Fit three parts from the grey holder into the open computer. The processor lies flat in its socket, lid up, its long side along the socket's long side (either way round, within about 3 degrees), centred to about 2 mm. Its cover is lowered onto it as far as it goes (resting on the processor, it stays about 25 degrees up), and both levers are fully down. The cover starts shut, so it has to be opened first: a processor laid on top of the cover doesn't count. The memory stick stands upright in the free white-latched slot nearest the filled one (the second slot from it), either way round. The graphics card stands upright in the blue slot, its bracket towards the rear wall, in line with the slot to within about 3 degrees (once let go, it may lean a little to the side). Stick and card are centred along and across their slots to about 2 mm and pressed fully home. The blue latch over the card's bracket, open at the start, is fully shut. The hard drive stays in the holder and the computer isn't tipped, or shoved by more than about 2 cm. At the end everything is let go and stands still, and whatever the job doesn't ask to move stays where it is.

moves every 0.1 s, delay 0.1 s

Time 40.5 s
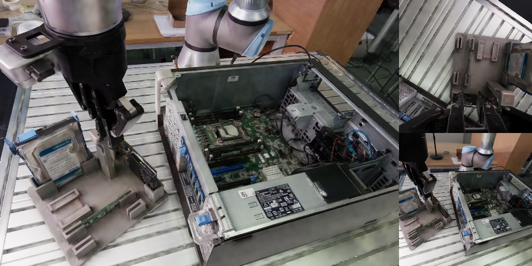C546 R473576316500600501423499563021

R475563480499508500500
R485574488499504500500
R492581494
R496570498
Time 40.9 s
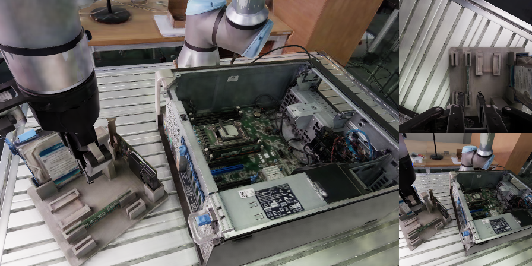C546 R466590310500600500429500570021

R498556500
R499538501
R499525501
R499514501
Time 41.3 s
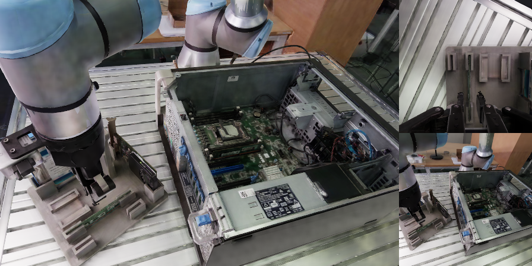C546 R465604309500600500429500570021

R498508500
R498504500
R498502500
hold
